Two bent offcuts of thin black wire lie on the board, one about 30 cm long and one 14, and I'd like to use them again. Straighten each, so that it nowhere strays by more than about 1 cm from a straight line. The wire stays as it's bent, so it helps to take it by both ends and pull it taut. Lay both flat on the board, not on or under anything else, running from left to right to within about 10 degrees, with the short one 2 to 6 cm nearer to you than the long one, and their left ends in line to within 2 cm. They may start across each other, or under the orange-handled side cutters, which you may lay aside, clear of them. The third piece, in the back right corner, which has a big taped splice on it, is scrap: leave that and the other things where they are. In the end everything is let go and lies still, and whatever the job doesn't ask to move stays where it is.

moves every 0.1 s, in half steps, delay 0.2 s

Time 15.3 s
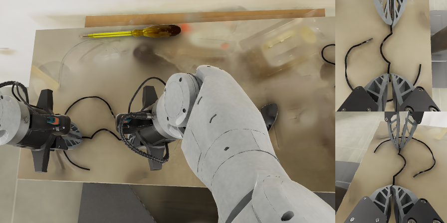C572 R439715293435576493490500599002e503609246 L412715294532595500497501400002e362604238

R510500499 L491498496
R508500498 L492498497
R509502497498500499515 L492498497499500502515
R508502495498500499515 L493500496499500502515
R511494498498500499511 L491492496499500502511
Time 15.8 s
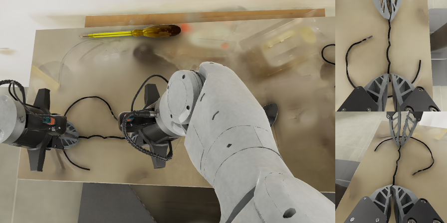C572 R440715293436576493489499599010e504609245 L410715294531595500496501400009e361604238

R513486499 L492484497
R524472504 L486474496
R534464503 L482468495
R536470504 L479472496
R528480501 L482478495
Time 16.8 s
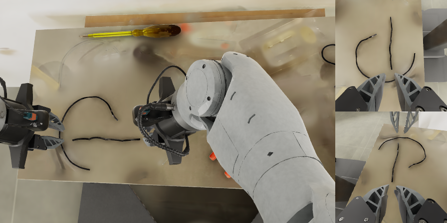C572 R448708293436576493489500599016e515609241 L406707295531595500496501400016e355600237

L496502495
L498502496
hold
hold
hold
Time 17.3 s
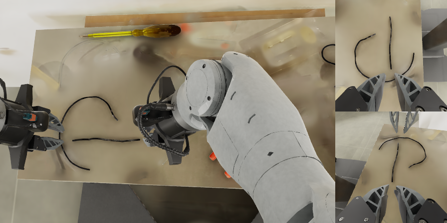C572 R448707293436576493489500599016e515610240 L406707294531595499496501400016e355600236

R496500502499508497500 L504500486499508502500
R491500506500516496500 L509500475500516504500
R475498510500534493500 L521500452501532510500
R466500512500550488500 L530498439503542514500
R450498511499564487500 L529498447503534509500
R443498511496572488500 L522498462503524507500
R441494510494566491500 L509498482500512504500
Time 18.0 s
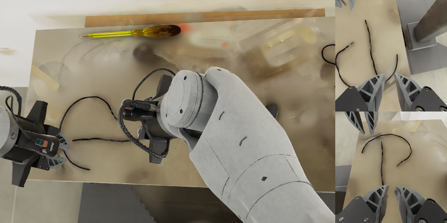C572 R444708299447583516527499596016e512613232 L410707283522597494472500404016e354599236

R447496509493558493500 L508498491
R462496507493540496500 L505498503
R471498500494524498500 L505500503
R493502500498512499500 L503500502
R493500496 L503498502
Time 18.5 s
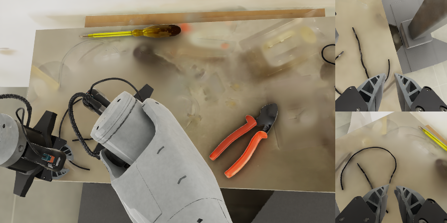C572 R434707302464587532566499575016e498616223 L411708281519598492467499406016e354599236

L503498502
hold
hold
hold
hold
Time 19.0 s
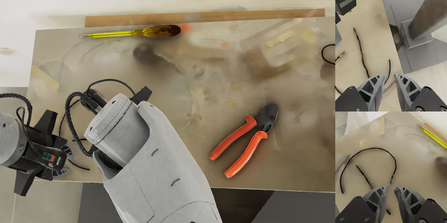C572 R433707302464587533567500574016e495616224 L411707281519598493467499406016e355600236

R494508506500498500500 L506510499
R489518510 L509518497
R481530519500494500500 L512532496
R474538521500492500500 L513542494
R484530518 L509534494
R492518509 L500520496
R498510503 L497512501
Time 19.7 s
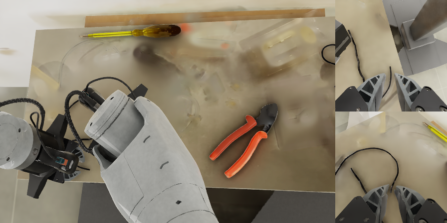C572 R429714305462587531564500577016e491615229 L414714280520598493467500406016e359603237

R499506502 L497510501
R500502504500500500483 L497504501502500501484
R502502501498500499483 L497502501502500501484
R501502498498500499495 L498500499500500500495
L497502498
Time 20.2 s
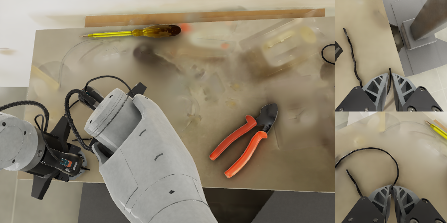C572 R429716306462587531564500577003e489614232 L414716280520598493467500406001e360603237

L497502498
L497502498
R501500498 L497500498500502500499
L494498498500506500499
R504496500500496500498 L486496500500522500499
R509494501 L479494503500536500499
R513496506503492499498 L463496509502552501499
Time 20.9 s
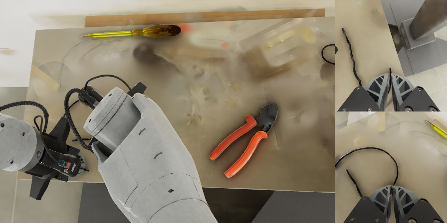C572 R429716305462588530563501578003e490614233 L413716279520598491460500409001e360603238

R513496506503490499498 L454498508502566501499
R520496510503488499498 L452498512501572503499
R523496512503484499498 L454498516501574503499
R529496514503480499498 L462498523500574500499
R534496514503478499498 L470498528500572500499
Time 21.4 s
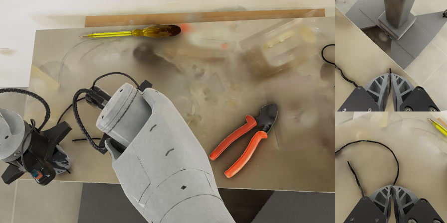C572 R433716305459588526556501583003e494614234 L403715281511598482415500447001e359599245

R541498514501476498498 L474498536502572501499
R543498514501474498498 L476498537502574501499
R548496514503470499498 L483498537500574500499
R553498510503470499498 L491498540500574500499
R561498508502468497498 L502498542502574501499
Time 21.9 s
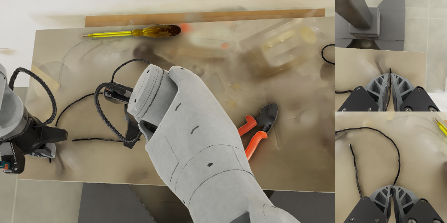C572 R443715307453587515532501595003e502611241 L396715289497598480402501520001e365595258

R563498505502466497498 L506496542501574503499e544466569
R565498506503466499498 L514496540499574502499e550460573
R565498502501466498498 L509496549502578504499
R569500497501468498498 L520498539502576504499
R569498492503468499498 L533498531502576501499
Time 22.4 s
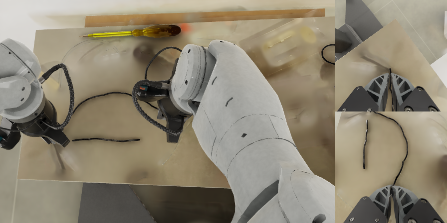C572 R457715306451587502505501600003e508608247 L399715297486598486432501573002e374590269

R572500487502468497498 L543496523500574500499
R571500486501470498498 L545496519501574503499
R560500489501476498498 L540498516502560501499e555478526
R556502491501482498498 L527500513500548500499e544482521
R537500495500488500498 L502500511501530503499
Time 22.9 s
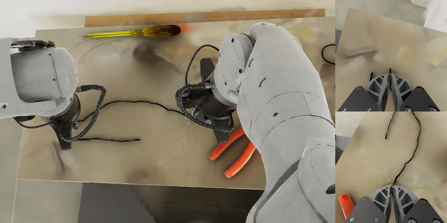C572 R473715302452587489479500598003e512604252 L410716302480598498489500599002e386585278

R529500500501494498498 L493500507502514501499
R515498503 L491500503
R513500501 L488498504
R510500499 L487496506
R510500499 L488496507
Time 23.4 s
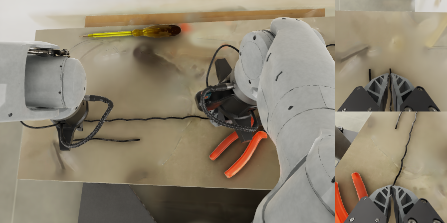C572 R478715301452587487473499596003e514603253 L411716303481598500504500600002e390583280

R510500499499500497515 L487496506501500503516
R511500498499500497515 L487496506501500503516
R511486498500500500510 L491484503501500503511
R507470497 L499470502
R526438500 L501436506
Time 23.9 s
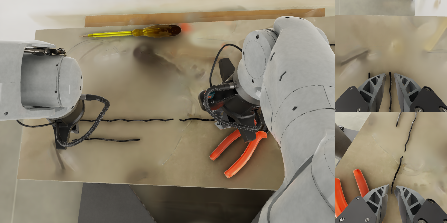C572 R480714301454588487473500596016e518603251 L409714303479598500504500600016e388580281

R542412498 L503410507
R542426501 L506420509
R526450500 L507444507
R510476499 L505472503e501470510
R502490501 L504490505e507484507
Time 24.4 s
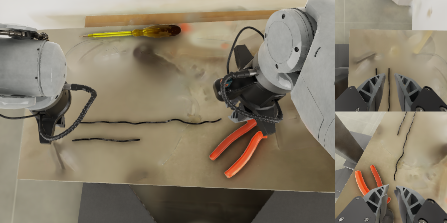C572 R488698301453587487473500596016e532601244 L409699303479598500504500600016e382570284

R497498498 L500498504
hold
hold
hold
hold
hold
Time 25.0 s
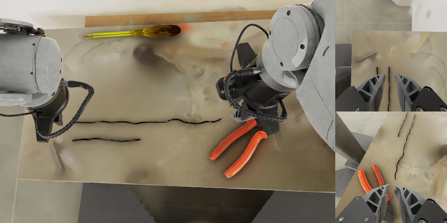C572 R489697301453587487473500596016e534600243 L409697304479598501503500600016e382568285

hold
hold
hold
hold
hold
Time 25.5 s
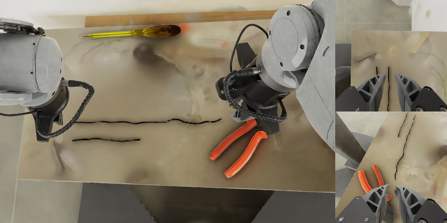C572 R488697301453587487473500596016e534600243 L409697304479598501504500600016e382568285

hold
hold
hold
hold
hold
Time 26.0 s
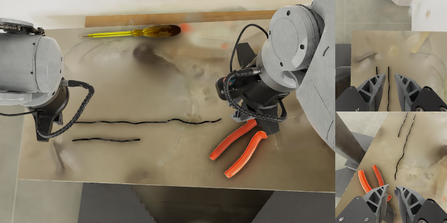C572 R488697301453587487473500596016e534600243 L409697304479598501504500600016e382568285

hold
hold
hold
hold
hold
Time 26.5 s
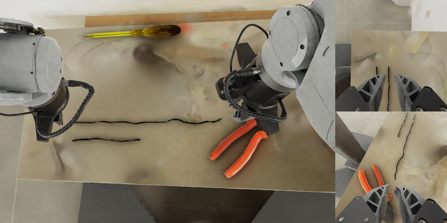C572 R488697301453587487473500596016e534600243 L409697304479598501504500600016e382568285

done
